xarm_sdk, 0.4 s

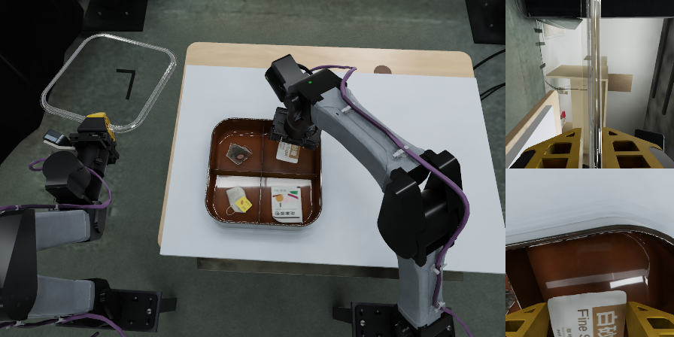R 386 -64 73, 13 4 -99, -18 -98 -7, 48. L 382 352 133, 99 6 -13, 13 2 99, 8. Camera 40 9 800, 35 2 -94, 5 -100 0
right.set_servo_cartesian([385.9, -64.0, 72.9, -176.2, -6.7, -11.0])
right.set_gripper_position(435)
left.set_servo_cartesian([382.1, 352.5, 133.2, 97.6, 0.7, 93.7])
left.set_gripper_position(73)

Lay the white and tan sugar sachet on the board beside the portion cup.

right.set_servo_cartesian([387.1, -63.6, 107.6, -173.2, -10.1, -11.4])
right.set_gripper_position(340)
left.set_gripper_position(0)
